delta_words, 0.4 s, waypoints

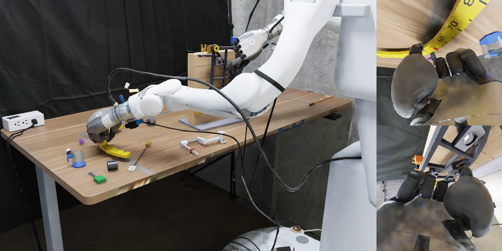R 174 255 1475, -56 50 66, 80 12 59, 39, tips -83 -139 224, -80 -186 225, -38 -138 130, -17 -140 127, 0 -149 119. L -298 473 1238, -8 94 33, -97 1 -26, 26, tips -54 153 218, -56 190 220, -22 149 125, -2 151 121, 15 158 110. Camera 496, 0 32 95, 100 0 0

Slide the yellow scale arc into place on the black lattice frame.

R right 28 down 16 near 22 tipnear 8 cw 1 tipleft 7 open 2t500500500i500500500 L right 25 up 50 away 10 tipnear 4 cw 11 tipleft 3 close 26t500499500i500500500l500500500
